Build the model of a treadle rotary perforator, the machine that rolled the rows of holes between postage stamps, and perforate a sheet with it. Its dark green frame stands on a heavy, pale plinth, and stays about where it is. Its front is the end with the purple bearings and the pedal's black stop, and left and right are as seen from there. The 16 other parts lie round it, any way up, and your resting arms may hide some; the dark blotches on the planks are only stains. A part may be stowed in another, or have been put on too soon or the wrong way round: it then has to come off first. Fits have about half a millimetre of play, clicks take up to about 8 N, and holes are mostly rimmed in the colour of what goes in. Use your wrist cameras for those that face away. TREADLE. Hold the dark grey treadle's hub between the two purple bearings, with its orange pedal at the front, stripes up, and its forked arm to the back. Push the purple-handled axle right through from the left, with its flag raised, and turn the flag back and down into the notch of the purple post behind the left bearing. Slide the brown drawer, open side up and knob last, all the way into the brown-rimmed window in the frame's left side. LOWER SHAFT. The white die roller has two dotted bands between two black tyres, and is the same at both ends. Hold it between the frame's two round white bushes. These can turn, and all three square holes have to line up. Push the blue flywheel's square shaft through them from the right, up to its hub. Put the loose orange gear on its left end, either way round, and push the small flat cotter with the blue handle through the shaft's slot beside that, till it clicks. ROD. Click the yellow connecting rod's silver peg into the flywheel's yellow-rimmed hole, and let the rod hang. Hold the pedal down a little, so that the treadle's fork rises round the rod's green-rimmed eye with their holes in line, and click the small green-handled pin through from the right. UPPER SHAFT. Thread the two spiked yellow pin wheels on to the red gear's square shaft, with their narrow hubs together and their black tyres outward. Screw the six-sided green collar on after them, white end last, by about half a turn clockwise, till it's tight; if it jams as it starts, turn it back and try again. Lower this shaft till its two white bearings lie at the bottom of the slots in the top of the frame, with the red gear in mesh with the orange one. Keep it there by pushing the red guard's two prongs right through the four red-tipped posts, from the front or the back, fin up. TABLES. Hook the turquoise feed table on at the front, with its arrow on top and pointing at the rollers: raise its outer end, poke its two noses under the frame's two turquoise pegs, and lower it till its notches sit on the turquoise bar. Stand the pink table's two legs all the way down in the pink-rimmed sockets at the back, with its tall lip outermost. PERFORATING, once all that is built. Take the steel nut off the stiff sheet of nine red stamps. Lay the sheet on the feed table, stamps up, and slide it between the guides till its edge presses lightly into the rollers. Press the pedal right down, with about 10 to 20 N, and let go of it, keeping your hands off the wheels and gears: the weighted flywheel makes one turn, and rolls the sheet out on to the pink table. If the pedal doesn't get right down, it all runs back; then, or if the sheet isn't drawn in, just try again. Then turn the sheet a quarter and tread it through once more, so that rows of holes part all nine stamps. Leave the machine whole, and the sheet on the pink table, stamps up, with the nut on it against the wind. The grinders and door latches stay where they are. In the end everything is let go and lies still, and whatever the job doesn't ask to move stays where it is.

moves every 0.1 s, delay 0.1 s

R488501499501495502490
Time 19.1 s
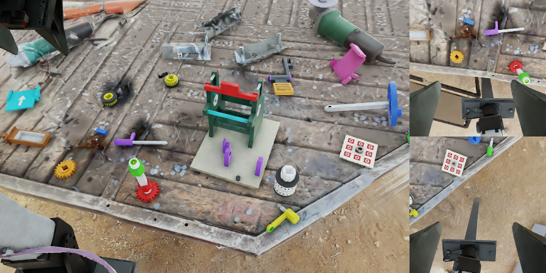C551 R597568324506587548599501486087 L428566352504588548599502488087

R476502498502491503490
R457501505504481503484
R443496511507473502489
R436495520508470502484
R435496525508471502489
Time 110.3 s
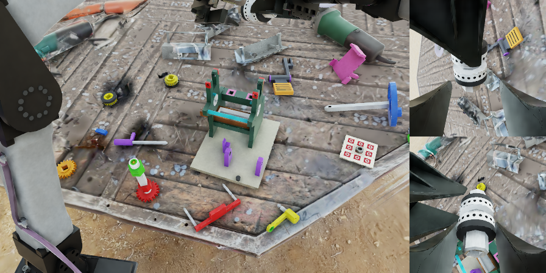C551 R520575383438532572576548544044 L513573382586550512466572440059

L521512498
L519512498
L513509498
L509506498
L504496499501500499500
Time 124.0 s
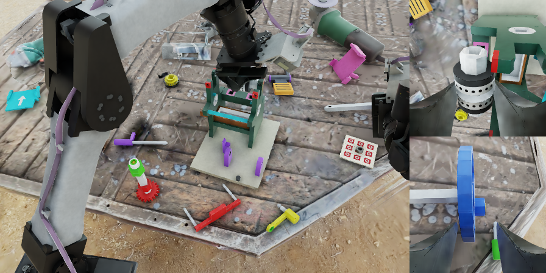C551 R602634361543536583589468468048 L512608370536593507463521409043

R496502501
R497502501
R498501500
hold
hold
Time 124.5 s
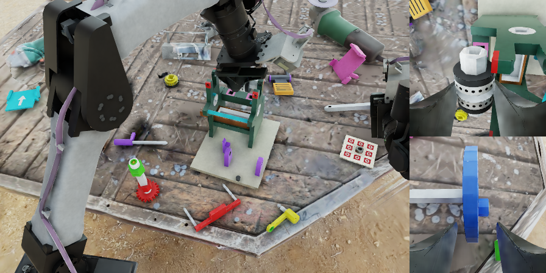C551 R601635362541537583590468470048 L512608370536593507463521409043

hold
hold
R499499500500500500460
R499499500500500500460
R500499500501500500471
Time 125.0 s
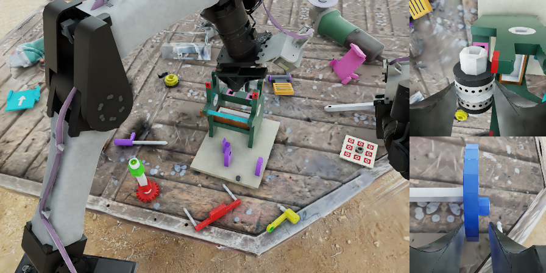C551 R600635362541538583590468470020 L512608370536593507463521409043

R501498500501500500490
R501499500501500500490
R500499500501500500490
R500490501
R499481501503500500490
R498472498503502500490
R499464496504504500490
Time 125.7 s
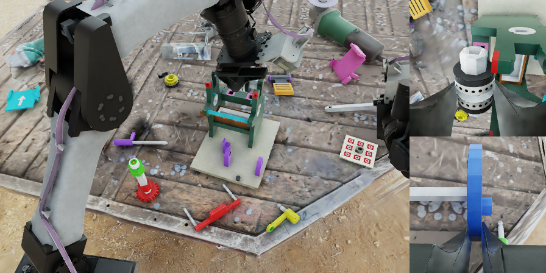C551 R600635361540540583591469472011 L512608370536593507463521409043

R502464479503509499490
R503465463502514499490
R500464449507518498490
R499467441512522497490
R491471442518522496490
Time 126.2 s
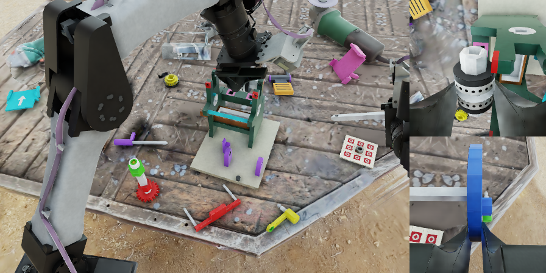C551 R598628346547545576587464467011 L512608370536593507463521409043

R487475443522521497490
R481480448525518499490
R479483452527516502490
R475483466527514506490
R472481477527513509490
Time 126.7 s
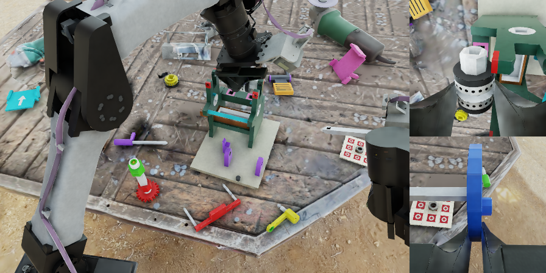C551 R584623328553527580584470454011 L512608370536593507463521409043

R467483491523509513490
R461484502521505516490
R455483522517500521490
R452488534510495521490
R462491533505494515490
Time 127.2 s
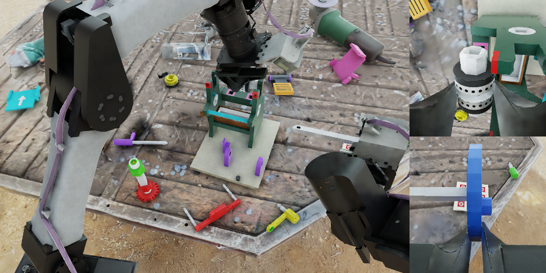C551 R566623327547523585588489454011 L512608370536593507463521409043

R469494528501494510490
R483493516501499504490
R491490508503502502490
R494488505504502501490
R495488506505502502490
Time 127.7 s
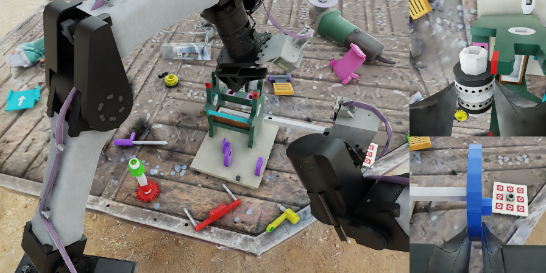C551 R556625334537529588593497462011 L512608370536593507463521409043

R495488506505502502490
R496487505505502502490
R497486504505502502490
R498486504505503502490
R498485504506503502490
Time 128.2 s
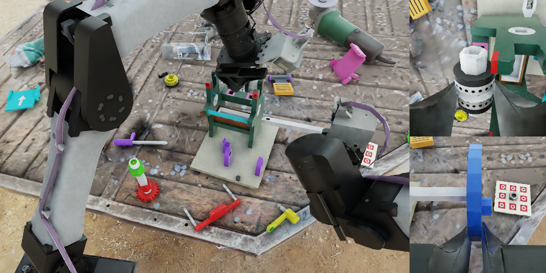C551 R555625335535530588593497464011 L512608370536593507463521409043

R499485504506503502490
R500487503505503501490
R501489502504503500490
R501492501503503500490
R501495501
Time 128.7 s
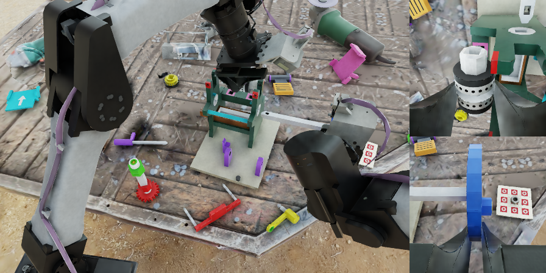C551 R554623336537527589593500462011 L512608370536593507463521409043

R501497500
hold
hold
hold
hold
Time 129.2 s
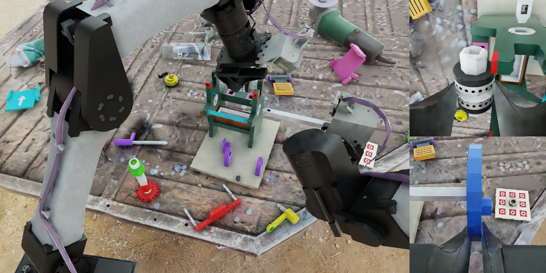C551 R554621336538526589592500461011 L512608370536593507463521409043

L501506501499500501490
L502511501498499503490
L499507496498499503490
L496498492
L497489494
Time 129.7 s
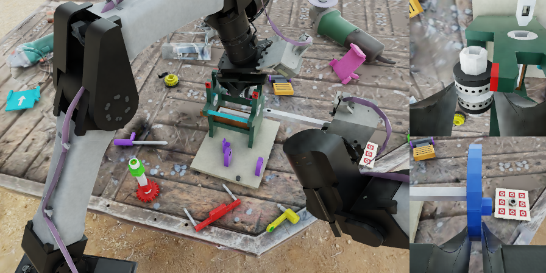C551 R554621336538526589592500461011 L512613370533594504463517409043

L500486497503499499490
L500485498503499499490
L500485498503499499490
L500485498503499499490
L500485498503499499490
L500485498503499499490
L500485498503499498490
L500485498502499498490
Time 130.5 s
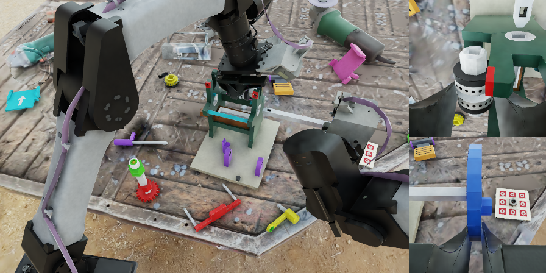C551 R554621336538526589592500461011 L512613369533594504462517409043

L499486499
L499488501
L499492501
L499496501
L500498502
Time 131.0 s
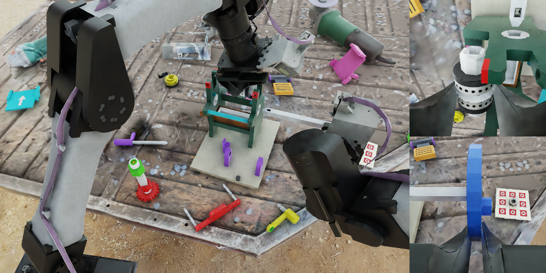C551 R554621336538526589592500461011 L512610368534594505463519409043

L500498502
L500498502
L500498502
L501498502
L501498501
L501498501
hold
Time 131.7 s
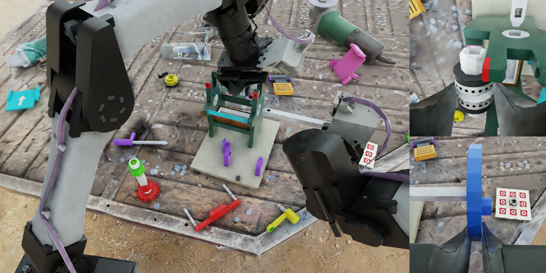C551 R554621336538526589592500461011 L512610368534594506463519409043

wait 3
L499501499
L499502499
L498503497
L497504495
L496505493
L495508492
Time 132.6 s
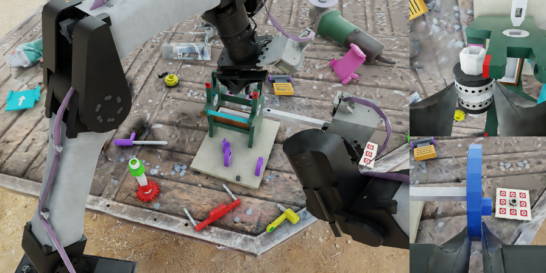C551 R554621336538526589592500461011 L512609368535593507463520409043

L495510491
L495511490
L496511489
L495511488
L496510489
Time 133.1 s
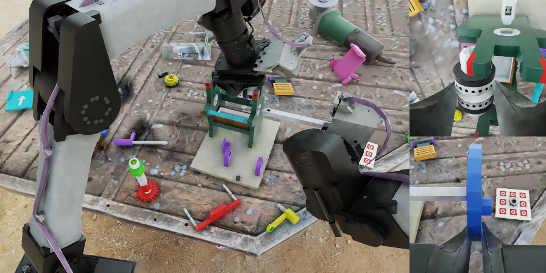C551 R554621336538526589592500461011 L511609366536593507463521409043

L496510489
L496510489
L495510489
L495511489
L496512490
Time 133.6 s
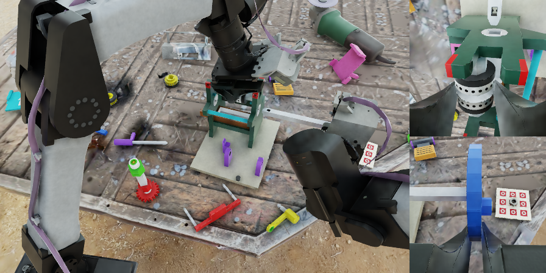C551 R554621336538526589592500461011 L510610363535593507463521409043

L496511491
L497513492
L497514492
L497516492
L497516492
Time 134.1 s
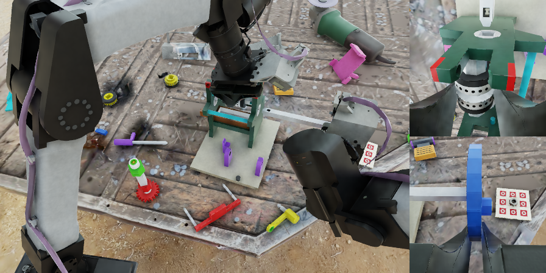C551 R554621336538526589592500461011 L509612362536593507464521409043

L497514493
L497513493
L497510494
L497509494
L497508495
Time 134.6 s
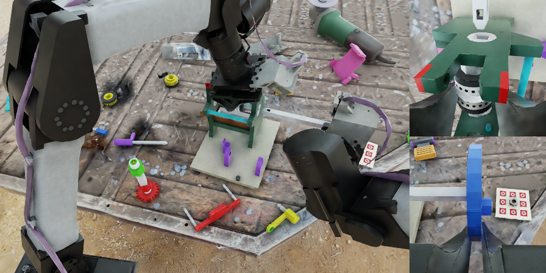C551 R554621336538526589592500461011 L509614361535593507464521409043

L497508495
L498508495
L498509495
L498508496
L498505497
L499502499
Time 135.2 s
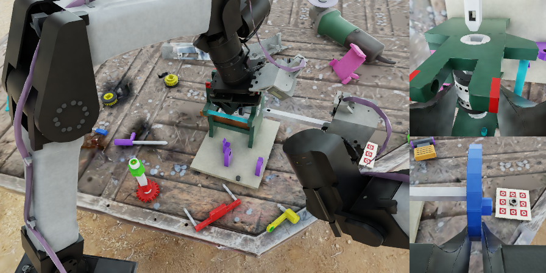C551 R554621336538526589592500461011 L508616360534594506463519409043

hold
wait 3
R499500500499499501490
R497500500
R496500501498499502490
R495500502499500503490
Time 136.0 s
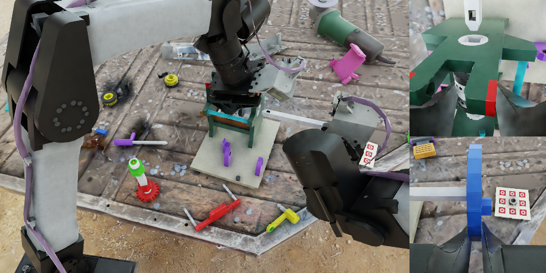C551 R554622335538527589592499461011 L508616360534594506463519409043

R496500502499500503490
R497500502
R498501501
R498501501
R499501501
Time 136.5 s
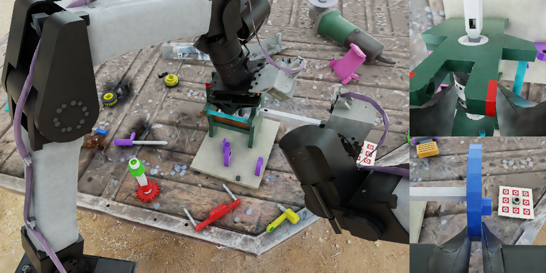C551 R553621336537529588592500462011 L508616360534594506463519409043

R498501501
R498502501
R498502501
R499503500
R499503500
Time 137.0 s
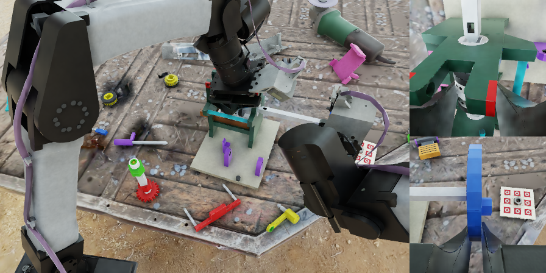C551 R552621336536529588592501462011 L508616360534594506463519409043

R499504500
R498504501
R498503501
R498503501
R499502501
R499502501
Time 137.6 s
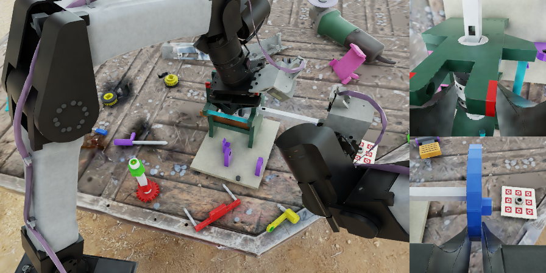C551 R552621336536529588592501462011 L508616360534594506463519409043

R498502501
R498502501
R499502500
R500502500
R499501501
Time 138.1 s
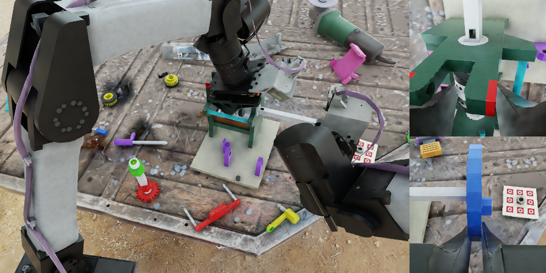C551 R551621337536530588592501462011 L508616360534594506463519409043

hold
R499501500
hold
R499500500
hold
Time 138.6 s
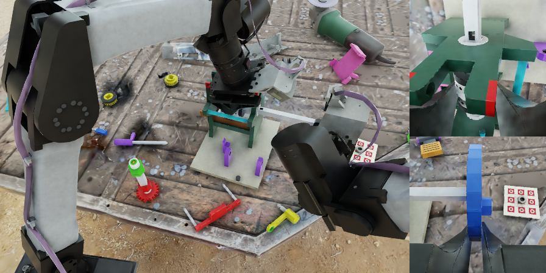C551 R551621337536530588592501461011 L508616360534594506463519409043

R499500500
R498500501
R497500501
R496500501500499501490
R495500501
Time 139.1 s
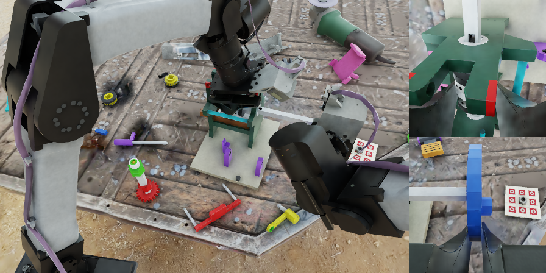C551 R550621337537530588592501461011 L508616360534594506463519409043

R494500501
R492500501500498502490
R491500501500497502490
R489500502500497502490
R486500502500496503490
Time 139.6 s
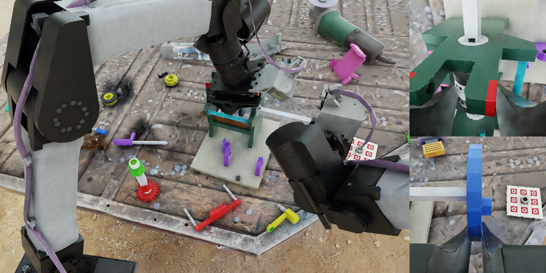C551 R549621338537530588592501461011 L508616360534594506463519409043

R485500503500496503490
R486500502500496503490
R484500502499496504490
R482500503499495504490
R480500504499495505490
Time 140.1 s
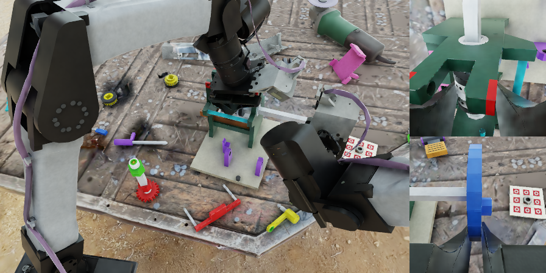C551 R548621338537529588592501461011 L508616360534594506463519409043

R478501504499494505490
R479501503499494505490
R479501503499494505490
R478500503499494505490
R477500503499494505490
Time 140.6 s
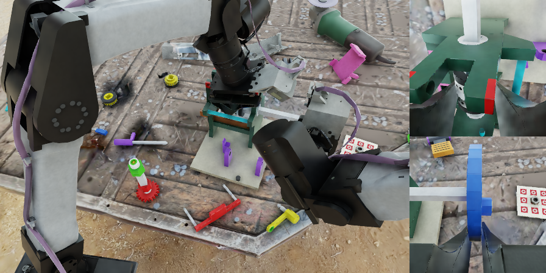C551 R544622340536530588593501462011 L508616359534594506463519409043

R479500502499494505490
R479501502499495505490
R478501502499495505490
R478501502499495505490
R480501501499494505490
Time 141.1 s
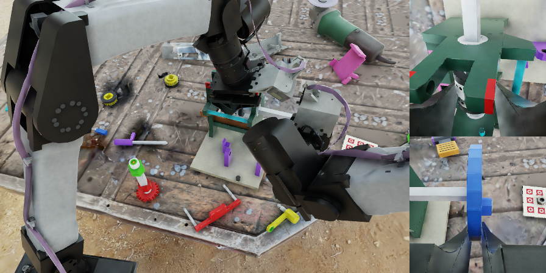C551 R542621341536530588593501462011 L508616359534594506463519409043

R480501501499494505490
R481501501499494505490
R482501501499494505490
R483501500499494505490
R483501500499494505490
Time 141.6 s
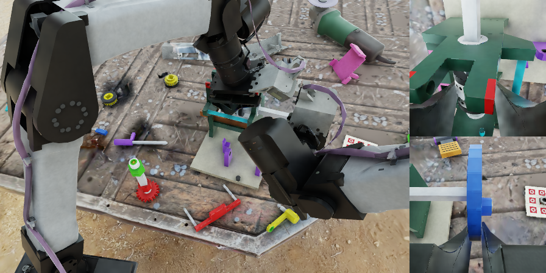C551 R540621341536529589593501462011 L508616359534594506463519409043

R483501500499494505490
R484501500499494505490
R484501500499494505490
R485501500499495505490
R486500500499495505490 L497500503500499500490
R486500500499495505490 L494500506
R486500500499495505490 L498500502500499500514
R486500500499495505490 L501500499500500500509
R486500500499495505490 L499492503501499499508
R492501499499496502490 L497484506501499499500
R493501498499497502490 L500477502
R493501498499497502490 L504470498502501497500
